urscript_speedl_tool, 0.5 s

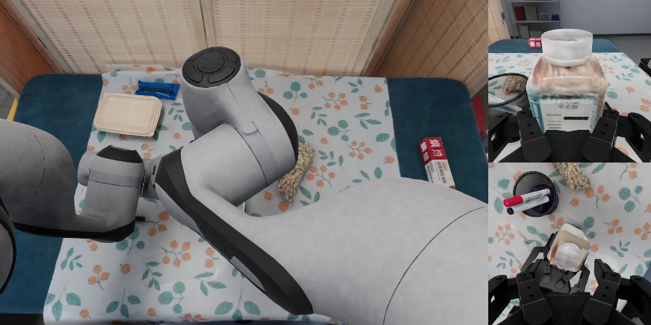R -44 627 255, 0 100 0, 39 0 -92, 62. L -46 753 255, 94 35 -5, -6 0 -100, 60. Camera 865, -2 91 40, 100 2 0

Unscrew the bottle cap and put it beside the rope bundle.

speedl(in_tool([-0.007, -0.001, 0.000, 0.00, 0.01, 0.00]), a=5) # right
rq_move(70) # right
speedl(in_tool([0.000, 0.000, 0.000, 0.00, 0.00, 0.00]), a=5) # left
rq_move(150) # left
